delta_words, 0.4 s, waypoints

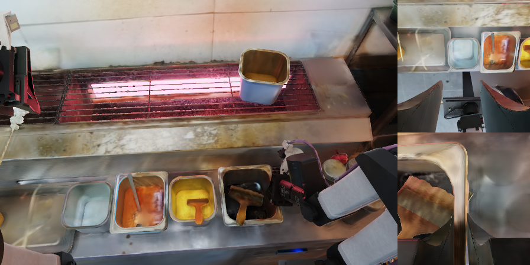R 207 768 309, -25 77 59, 96 25 8, 11. L -327 395 325, 0 88 47, 100 -3 5, 46. Camera 850, 0 83 56, 100 0 0

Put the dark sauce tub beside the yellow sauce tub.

R left 3 down 14 near 2 tipaway 0 close 11 L right 0 tipaway 0 close 1
